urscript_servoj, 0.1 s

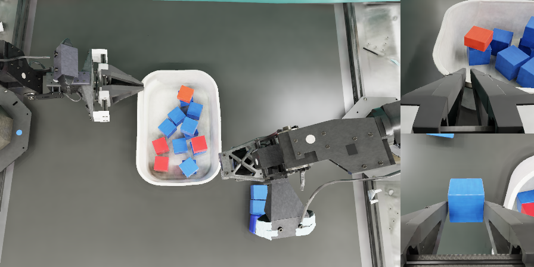R joints 13 1 22 0 66 -85, -77 -129 121, 1 2 -100, -15 99 2, 29. L joints 27 15 69 22 -71 -3, 97 118 75, 11 -97 -23, -99 -11 1, 0. Camera -137 -4 677, 21 -3 -98, 1 -100 4
servoj([0.2300, 0.0227, 0.3812, -0.0087, 1.1438, -1.4803]) # right
rq_move(124) # right
servoj([0.4752, 0.2611, 1.2045, 0.3866, -1.2412, -0.0586]) # left
rq_move(255) # left

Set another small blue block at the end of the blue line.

servoj([0.2883, 0.0330, 0.5688, -0.0026, 0.9719, -1.2880]) # right
rq_move(175) # right
servoj([0.4763, 0.2714, 1.1991, 0.4024, -1.2207, -0.0578]) # left
